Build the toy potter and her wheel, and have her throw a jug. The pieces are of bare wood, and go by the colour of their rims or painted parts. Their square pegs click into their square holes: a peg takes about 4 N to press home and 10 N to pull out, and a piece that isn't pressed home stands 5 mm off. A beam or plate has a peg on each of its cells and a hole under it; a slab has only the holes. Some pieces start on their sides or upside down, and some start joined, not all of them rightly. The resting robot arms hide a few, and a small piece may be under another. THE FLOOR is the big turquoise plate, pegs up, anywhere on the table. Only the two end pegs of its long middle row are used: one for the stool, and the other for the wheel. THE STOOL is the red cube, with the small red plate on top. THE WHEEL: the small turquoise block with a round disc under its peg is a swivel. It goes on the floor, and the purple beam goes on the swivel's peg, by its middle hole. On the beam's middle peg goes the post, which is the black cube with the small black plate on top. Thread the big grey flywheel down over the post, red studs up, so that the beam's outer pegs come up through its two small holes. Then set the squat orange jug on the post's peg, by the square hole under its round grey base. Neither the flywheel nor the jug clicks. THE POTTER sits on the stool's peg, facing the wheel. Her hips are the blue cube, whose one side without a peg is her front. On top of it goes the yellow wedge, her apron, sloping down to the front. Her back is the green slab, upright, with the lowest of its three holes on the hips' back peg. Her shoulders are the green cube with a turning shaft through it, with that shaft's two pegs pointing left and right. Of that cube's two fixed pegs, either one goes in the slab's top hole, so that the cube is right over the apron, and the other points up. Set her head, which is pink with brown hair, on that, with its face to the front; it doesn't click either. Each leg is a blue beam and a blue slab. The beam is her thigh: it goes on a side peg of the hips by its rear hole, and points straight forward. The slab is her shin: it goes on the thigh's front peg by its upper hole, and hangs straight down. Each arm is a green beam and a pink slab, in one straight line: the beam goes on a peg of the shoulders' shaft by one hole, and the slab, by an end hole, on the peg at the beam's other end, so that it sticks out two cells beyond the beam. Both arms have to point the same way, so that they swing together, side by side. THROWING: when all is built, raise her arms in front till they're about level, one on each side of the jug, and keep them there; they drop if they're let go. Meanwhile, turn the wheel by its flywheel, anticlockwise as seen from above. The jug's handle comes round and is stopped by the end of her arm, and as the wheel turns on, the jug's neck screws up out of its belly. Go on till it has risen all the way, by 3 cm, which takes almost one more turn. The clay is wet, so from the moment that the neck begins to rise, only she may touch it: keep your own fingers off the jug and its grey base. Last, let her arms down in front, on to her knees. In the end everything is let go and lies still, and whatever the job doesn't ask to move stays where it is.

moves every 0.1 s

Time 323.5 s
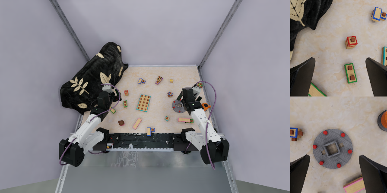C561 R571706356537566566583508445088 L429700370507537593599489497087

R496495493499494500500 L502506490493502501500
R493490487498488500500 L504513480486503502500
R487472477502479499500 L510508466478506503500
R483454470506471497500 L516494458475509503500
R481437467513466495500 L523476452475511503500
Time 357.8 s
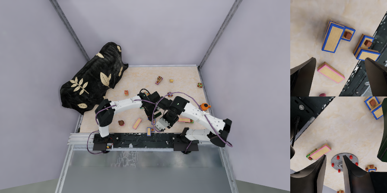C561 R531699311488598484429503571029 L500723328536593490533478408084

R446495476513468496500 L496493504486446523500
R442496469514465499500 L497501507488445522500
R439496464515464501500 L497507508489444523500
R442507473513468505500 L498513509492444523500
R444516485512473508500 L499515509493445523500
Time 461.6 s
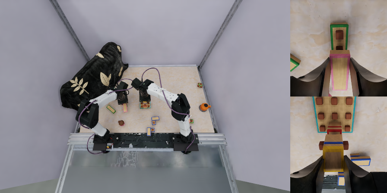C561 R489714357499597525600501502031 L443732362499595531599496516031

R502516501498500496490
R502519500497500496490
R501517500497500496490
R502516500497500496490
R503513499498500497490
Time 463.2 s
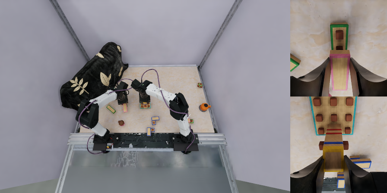C561 R489718357501597523600499502031 L443732362499595531599496516031

R515535486490500492490
R515535486490500491490
R515535485490500491490
R515535485490500491490
R515535486490500491490
R515535486490500491490
R515535486490500491490
R513529488492500493490 L500501500
R510523491494500494490 L500503500499500501490
R506513495496500497518 L500506500
R502504498499500499518 L500508500498500502490
R501503499499500499517 L500508500498500502490
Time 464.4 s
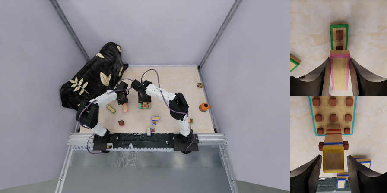C561 R489719357501597523600498502046 L443732362499595531599496516031

R501499500500500500500 L500509500497500502490
R503497498499500499500 L500509500497500502490
R505494496498500498500 L500508500498500502490
R507485494497500497500 L500507501
R509477493497500497500 L500506501
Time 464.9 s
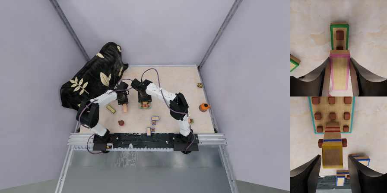C561 R489715356502597522600498502047 L443733362498595530599496517031

R508467495498500497500 L500506501
R508461497499501498500 L500506501
R515462507503503499500 L500506501
R523468515506506500500 L500505501
R544483525510511500500 L500503501
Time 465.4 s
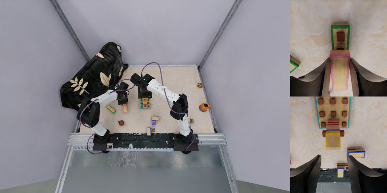C561 R489703358500597526600499502047 L443734362498596529599498517031

R560486534514514501500
R574486537517517501488
R575483540520518502488
R573487540520518501491
R573493540519518499500
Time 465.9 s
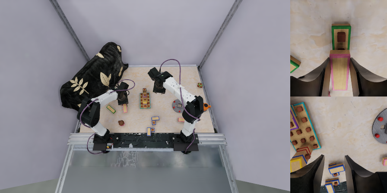C561 R520700371511591539597498476036 L443734362497596528599498517031

R573495540518518498500
R572495540519518497500
R573493539519518496500
R574492539519518495500
R575490539519519494500
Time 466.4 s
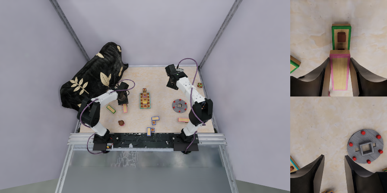C561 R549700383527583548588499453036 L443734362497596528599498517031

R576491539518519493500 L500499502
R576491537518520492500
R577491536517520491500
R577495536516521491500
R577499536514522490500
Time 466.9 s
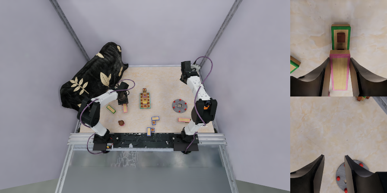C561 R579698394548571551572501431036 L443734362497596529599498517031

R577502536512523490500
R577497537513523489500
R578489539514523489500
R579485539515524488500
R574490539516522489500
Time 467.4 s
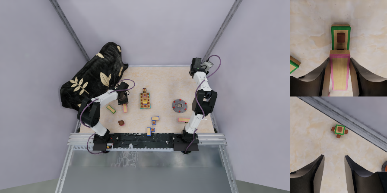C561 R608700406569560540550500413036 L443734362497596529599498517031

R568498537516521489500
R549519530514515492500
R534534525513511494500
R518546516510506497500
R509554508507504498500
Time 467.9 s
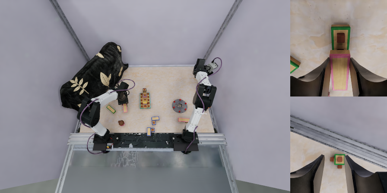C561 R624712414579551533537503407036 L443734362497596529599498517031

R504548501503503500500
R503538498502503500500
R503519500503502500500
R504507501505502499500
R504503501505502499500
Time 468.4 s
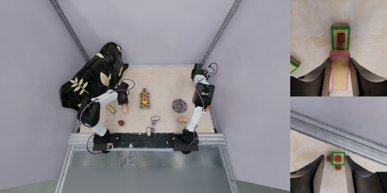C561 R624722414579552532536502407036 L443734362497596529599498517031

R503504500504502499500
R503505498503502500500
R503505498502502500500
R503505498502502500500
R502505498502502500500
R503505498502502500500
R503505498502502500500
R503505498502502500500
R503505498502502500500
R502505498502502500500
R502505498
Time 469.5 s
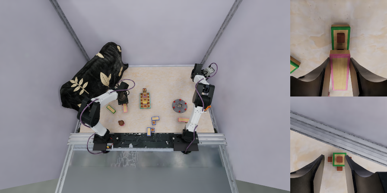C561 R624723414579552532536503407036 L443734362497596529599498517031

R501505498
R502503499
R501502499
R501502499
R501503499
R501502499
R501502499
R501502499
R501502499
R502503499
R501502499
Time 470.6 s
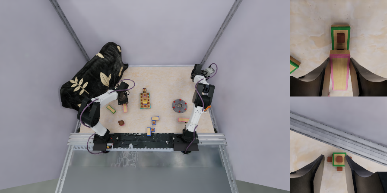C561 R624723414579551532535504407036 L443734362497596529599498517031

R501502499
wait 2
R501502499 L501500500
R501504498 L502500500
R501507497 L502500500
R501509497499500499500 L502500500500500499490
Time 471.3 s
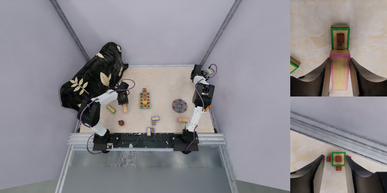C561 R624725413579552532535504406036 L443734363497596529599498517031

R501512497498500500500
R501514498
R501512499498500500500
R501513498497500500500
R501511499
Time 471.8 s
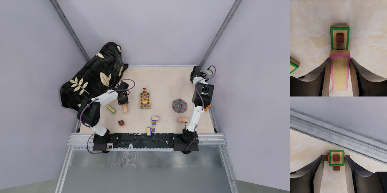C561 R624729412579553531535502406036 L443734363497596529599498517031

R501510499497500500500
R501508499
R501508499
R501508499498500500500
R501507499
